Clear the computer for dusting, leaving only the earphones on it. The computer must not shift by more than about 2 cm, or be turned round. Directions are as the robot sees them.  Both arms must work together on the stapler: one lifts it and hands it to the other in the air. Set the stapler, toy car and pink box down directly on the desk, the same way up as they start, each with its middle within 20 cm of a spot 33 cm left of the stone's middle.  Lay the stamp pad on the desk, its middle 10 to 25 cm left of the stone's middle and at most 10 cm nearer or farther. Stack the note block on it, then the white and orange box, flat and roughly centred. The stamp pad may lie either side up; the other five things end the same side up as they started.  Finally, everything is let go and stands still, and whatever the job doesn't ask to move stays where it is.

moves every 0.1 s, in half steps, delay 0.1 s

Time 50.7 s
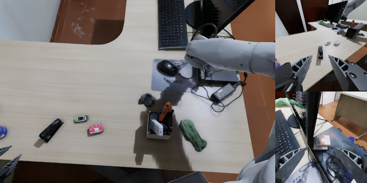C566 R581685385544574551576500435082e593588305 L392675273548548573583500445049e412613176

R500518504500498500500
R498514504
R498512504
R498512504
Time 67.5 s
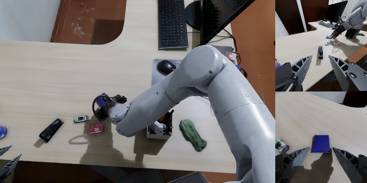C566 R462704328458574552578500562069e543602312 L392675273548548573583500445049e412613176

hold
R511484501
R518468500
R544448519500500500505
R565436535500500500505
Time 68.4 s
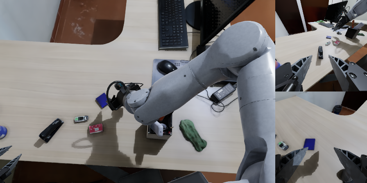C566 R480684336457574551577500563078e564584315 L392675273548548573583500445049e412613176

R566438542501504498505
R554448535
R528472519
R512488511
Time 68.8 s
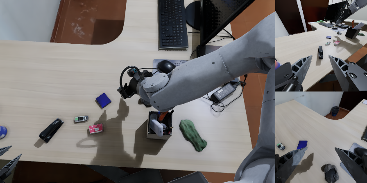C566 R490675343459574553578500562082e575576313 L392675273548548573583500445049e412613176

hold
hold
hold
R529508522498506499500e514498496
R603528580497528496500e536494487
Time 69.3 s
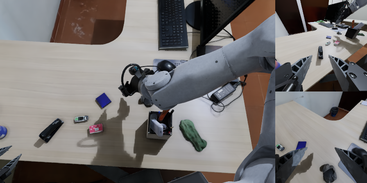C566 R491675343459575552579500562082e578575312 L392675273548548573583500445049e412613176

R708544645498556492500e566490474
R805544676498576492500e590488459
R708520611500550496500e561492471
R739512591504554497500e563496463
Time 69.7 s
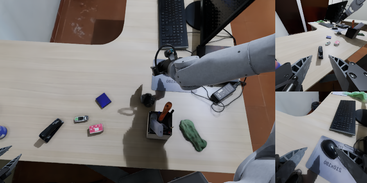C566 R531683368483578561595498530082e589573307 L392675273548548573583500445049e412613176

R818512583505572503500e577498448
R749508555504554497500e560502459
R715500521504544500500e550504461
R723496510509548505500e549506458
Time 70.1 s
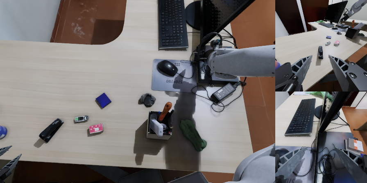C566 R580685381506577564600499492082e601573299 L392675273548548573583500445049e412613176

R701500496507542499500e542508463
R582496496504516500500e518504483
R517496502
hold
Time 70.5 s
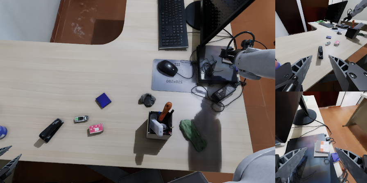C566 R609685381519574564596500472082e607574294 L392675273548548573583500445049e412613176

hold
hold
R502508505
R502516508
R502524510498498499500
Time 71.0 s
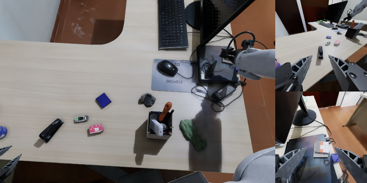C566 R609686381519574564596501472082e606575295 L392675273548548573583500445049e412613176

R501526512
R500526509499496497500
R500526509
R502528510
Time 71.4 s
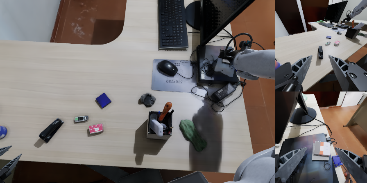C566 R610691383518574565596500473082e603578298 L392675273548548573583500445049e412613176

R500520509
R497514505
R497512505
R497508505500498500460
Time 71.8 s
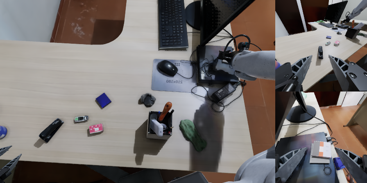C566 R610694385518574564596499473082e601581300 L392675273548548573583500445049e412613176

R496504503500498500460
R497500501500500500460
R497500501500500500460
R497500501500500500460
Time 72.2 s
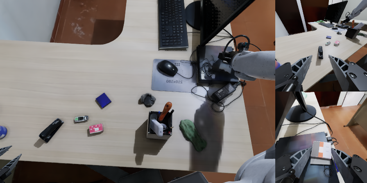C566 R610695385518574565596499474052e601582300 L392675273548548573583500445049e412613176

R497500501500500500460
R488484496
R482468491
R458446489
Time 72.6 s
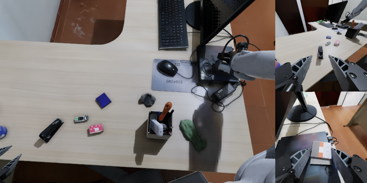C566 R609693384518575564597499474052e601580300 L392675273548548573583500445049e412613176

R438432489
R418424493
R415424493
R415424493
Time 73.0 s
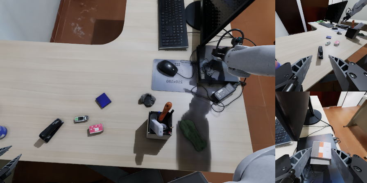C566 R596681381519575564596498473052e604571297 L392675273548548573583500445049e412613176

R415424493
R426436495
R440448498
R466470500
